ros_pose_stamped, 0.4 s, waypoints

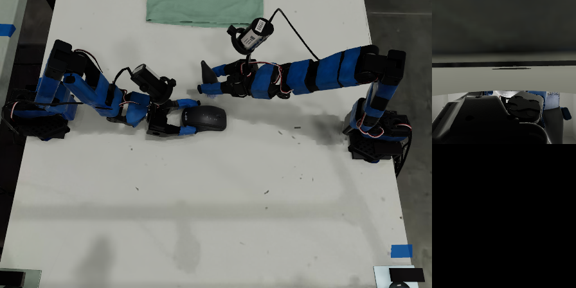R 69 3 75, 21 89 -41, 94 -30 -16, 35. L -1 35 20, -3 -95 -32, 100 -4 2, 49. Camera -276 -16 657, 34 0 -94, 7 -100 3
right_pose: {position: {x: 0.0695, y: 0.0029, z: 0.0748}, orientation: {x: -0.703, y: -0.459, z: -0.393, w: 0.374}}
right_gripper: {position: 0.0350}
left_pose: {position: {x: -0.0007, y: 0.0347, z: 0.0196}, orientation: {x: 0.589, y: 0.561, z: -0.415, w: 0.408}}
left_gripper: {position: 0.0493}

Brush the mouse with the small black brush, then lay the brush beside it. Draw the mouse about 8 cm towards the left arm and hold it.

right_pose: {position: {x: 0.0656, y: 0.0044, z: 0.0768}, orientation: {x: -0.701, y: -0.462, z: -0.393, w: 0.375}}
right_gripper: {position: 0.0193}
left_pose: {position: {x: 0.0023, y: 0.0344, z: 0.0207}, orientation: {x: 0.588, y: 0.561, z: -0.415, w: 0.408}}
left_gripper: {position: 0.0339}
